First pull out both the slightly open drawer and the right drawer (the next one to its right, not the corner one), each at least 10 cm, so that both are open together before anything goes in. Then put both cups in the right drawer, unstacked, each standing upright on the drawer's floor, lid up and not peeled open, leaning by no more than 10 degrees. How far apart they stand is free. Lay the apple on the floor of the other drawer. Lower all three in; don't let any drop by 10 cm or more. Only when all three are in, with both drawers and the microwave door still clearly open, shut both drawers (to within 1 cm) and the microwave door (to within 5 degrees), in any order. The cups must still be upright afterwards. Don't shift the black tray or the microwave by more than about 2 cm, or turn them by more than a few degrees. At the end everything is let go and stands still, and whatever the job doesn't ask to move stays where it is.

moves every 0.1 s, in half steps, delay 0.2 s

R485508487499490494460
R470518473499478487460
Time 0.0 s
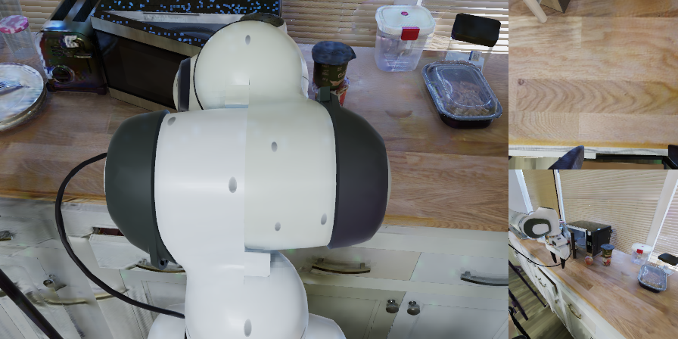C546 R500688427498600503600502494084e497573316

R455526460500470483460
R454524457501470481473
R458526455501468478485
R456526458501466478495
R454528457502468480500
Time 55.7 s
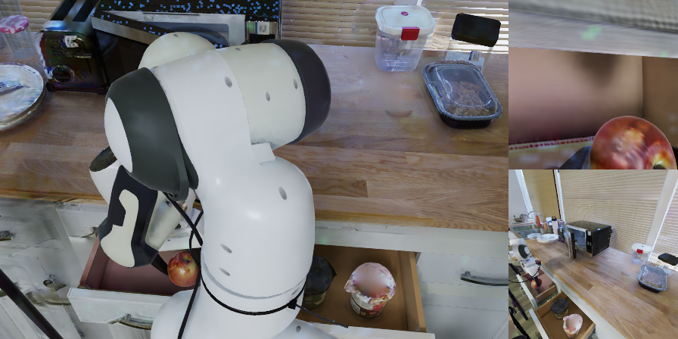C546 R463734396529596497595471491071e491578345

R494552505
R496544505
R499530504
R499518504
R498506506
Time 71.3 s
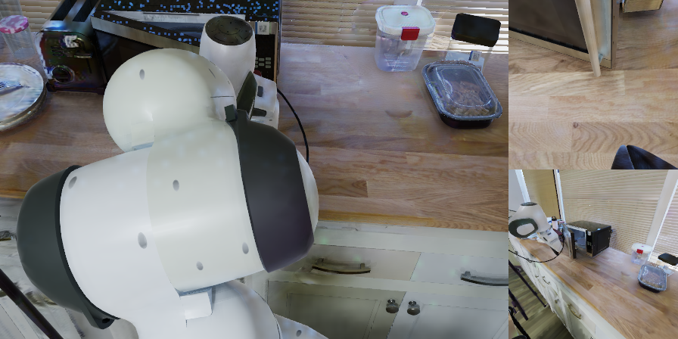C546 R482678439493595532599510493002e483575309

R462470549509502494500
R461470551509502494500
R459470550509502494500
R460472548509502494500
R462470549509502494500
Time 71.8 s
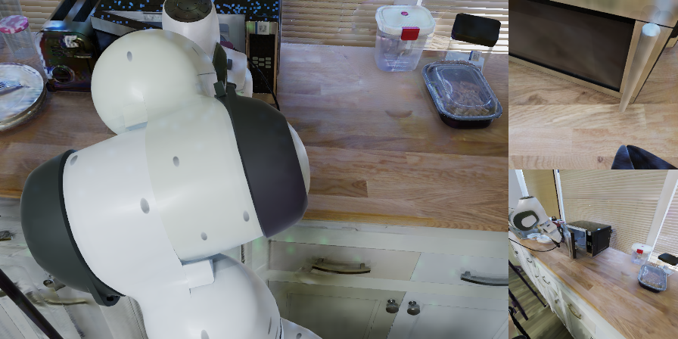C546 R471670451497592540600507493002e482574314

R461468551509502494500
R461468551509504494500
R460470548509504494500
R478484531505502496500
R484488523502500497500
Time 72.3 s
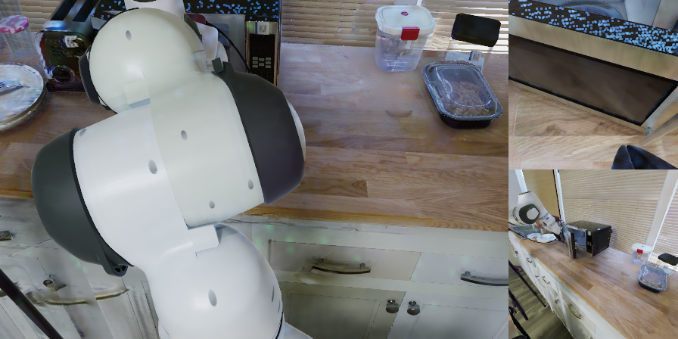C546 R461661464501588547600503491002e482574321

R482488522504500498500
R477482525505502496500
R483488520
R490492517502502497500
R489492515
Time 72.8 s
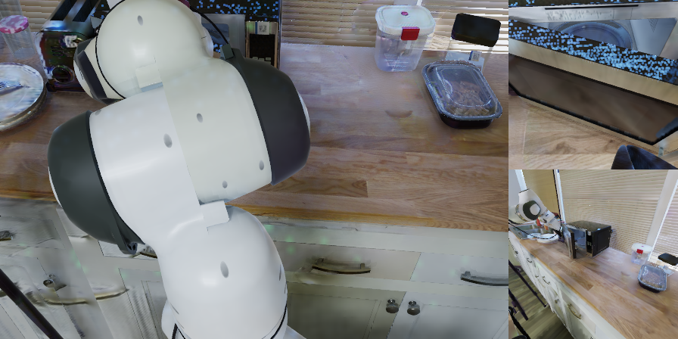C546 R455657470504586550600501491002e484575327

R492496511
R490494510503500500500
R492494511
R491496509
R493496507501500498500
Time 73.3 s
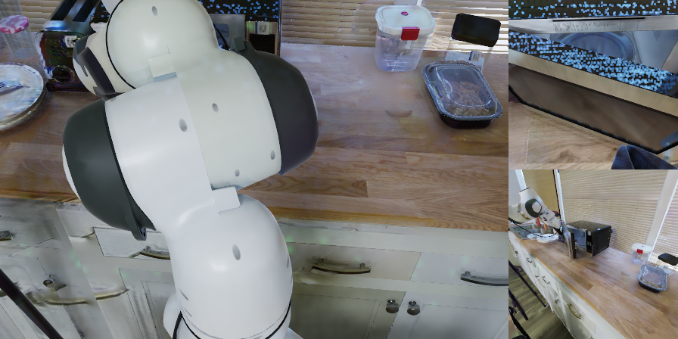C546 R453655473505585552600500491002e486575330

R498498506
hold
hold
hold
hold
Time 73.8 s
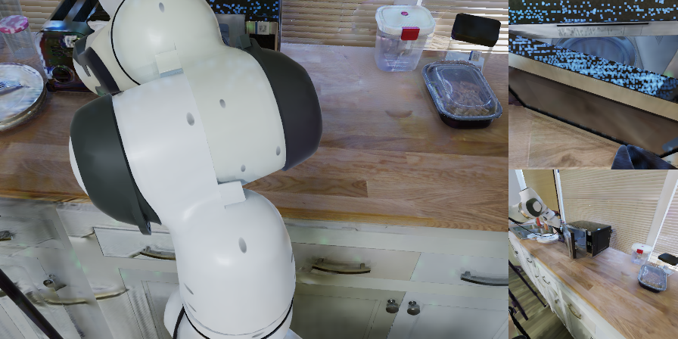C546 R452654474505585553600500491002e487575331

hold
hold
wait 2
R512516521503500500500
R526532543
R533544556504500501500
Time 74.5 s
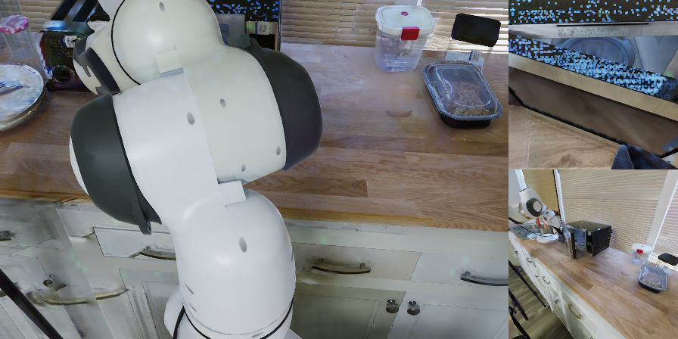C546 R452655475506585553600499491002e488575333

R534526562
R528504560
R515492541501502498500
R516498546503500500500
R519502553
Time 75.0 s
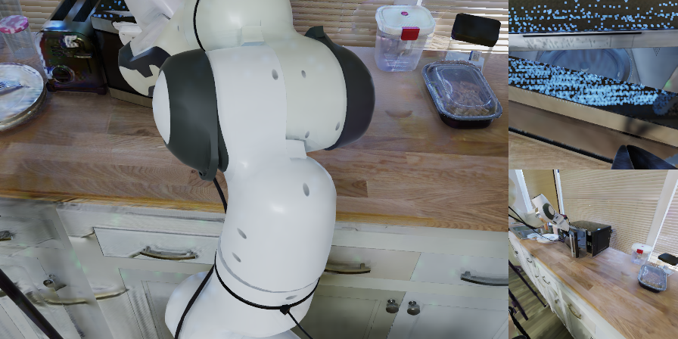C546 R460661488505583555600500490002e502579348

R525502568503500500500
R521502557
R509498536502500497500
R500496520
R503498520
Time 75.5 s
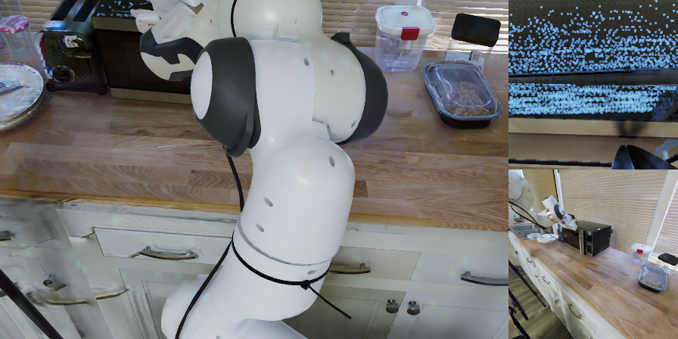C546 R465661501505582557600500490002e509585359

R504504515
R502502511
hold
hold
R498476469500500500540
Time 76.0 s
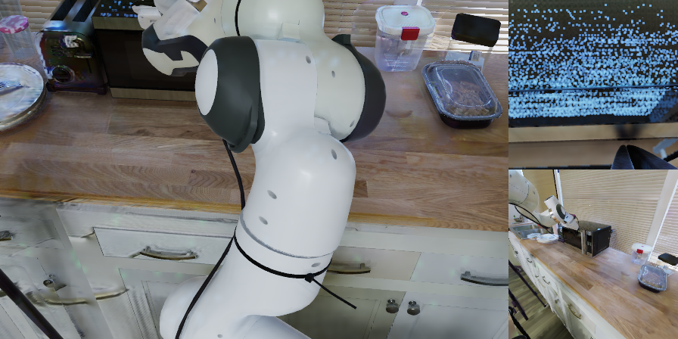C546 R466661505506582557599500490002e509586361

R497454439500500500540
R497430404500500500540
R495428395498500499540
R496460433500498500537
R500488473500500500520
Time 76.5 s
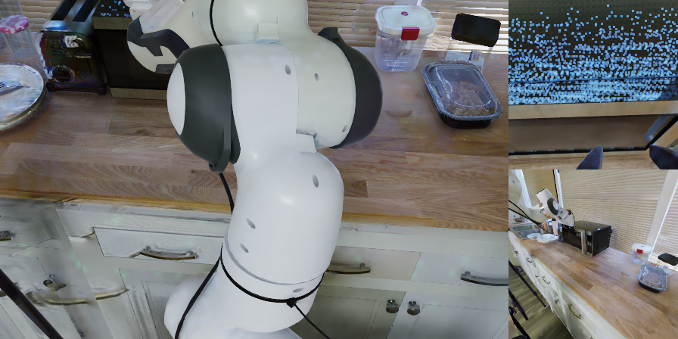C546 R465650493506582557599500490056e503580349

R500508503499498502506
R507506507
hold
R496500495
hold
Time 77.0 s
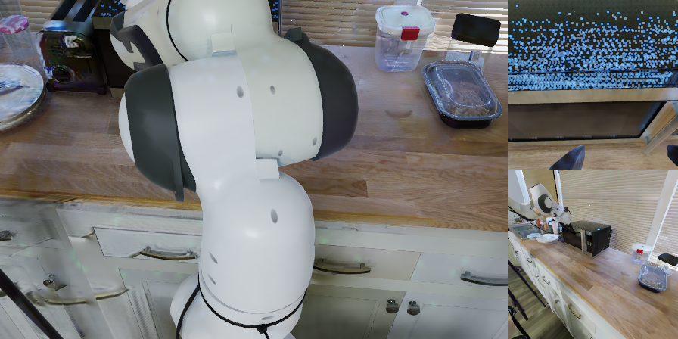C546 R465647488506582557600500490084e495576339

hold
hold
hold
hold
hold
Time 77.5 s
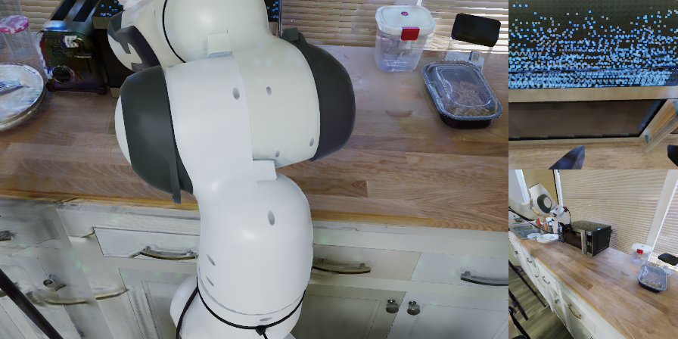C546 R465647487506582557600499490084e495576339

hold
hold
hold
hold
hold
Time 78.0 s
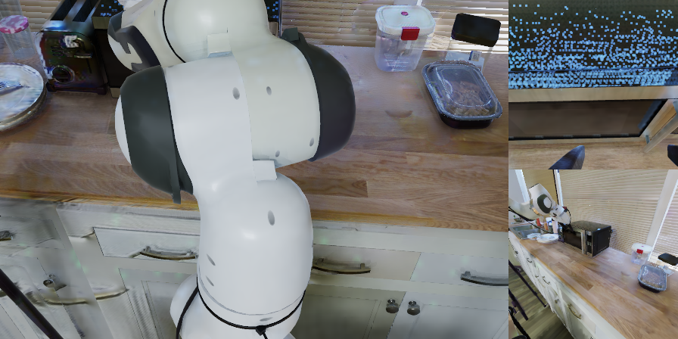C546 R465647487506582557600499490084e495576339

hold
hold
hold
hold
hold
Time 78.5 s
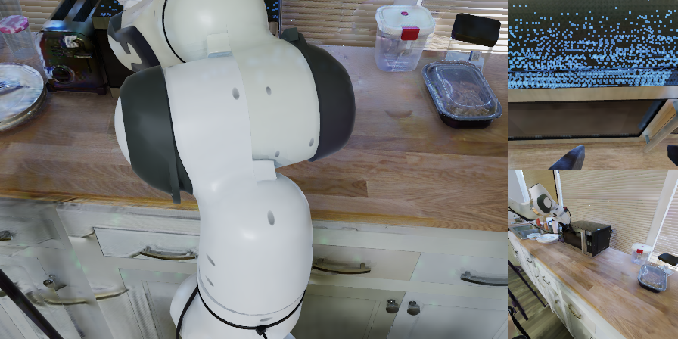C546 R465647487506582557600499490084e495576339

done
